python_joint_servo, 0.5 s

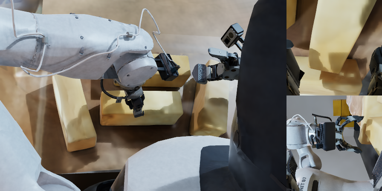R joints -149 26 124 -107 88 -35 41, 377 -110 225, 18 98 -1, 0 -1 -100, 111. L joints -36 -57 30 -121 -15 5 -54, 311 66 137, 5 -17 -98, -95 -30 0, 99. Camera 11 200 847, 39 -21 -90, -8 -98 20
right.servo_j([-2.599, 0.452, 2.160, -1.869, 1.539, -0.612, 0.724])
right.gripper.move(0.111)
left.servo_j([-0.623, -0.995, 0.530, -2.105, -0.266, 0.083, -0.951])
left.gripper.move(0.099)

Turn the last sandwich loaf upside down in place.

right.servo_j([-2.650, 0.586, 2.203, -1.915, 1.525, -0.640, 0.554])
right.gripper.move(0.112)
left.servo_j([-0.663, -0.823, 0.579, -2.211, -0.362, 0.376, -0.952])
left.gripper.move(0.100)
